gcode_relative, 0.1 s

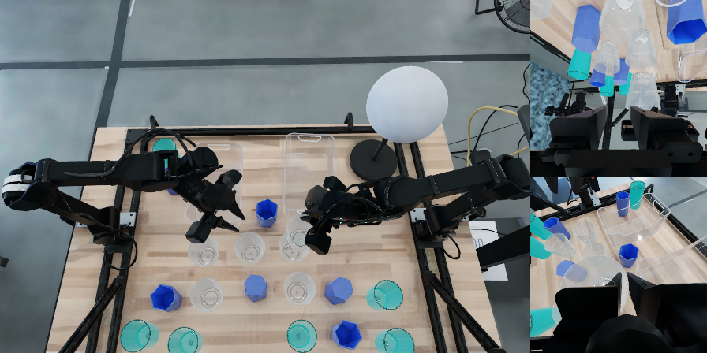R -9 -79 205, 18 64 -75, 93 -37 -9, 7. L -35 87 247, -38 -69 -62, 90 -42 -9, 29. Camera -285 20 1018, 43 0 -90, -1 -100 -1

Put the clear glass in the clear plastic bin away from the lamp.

T1 G91 G1 X0.7 Y7.1 Z-0.7 A-0.3 B-0.1 C-1.1 S0.0
T2 G91 G1 X-0.5 Y-5.1 Z-0.3 A0.5 B-0.8 C-0.8 S28.4
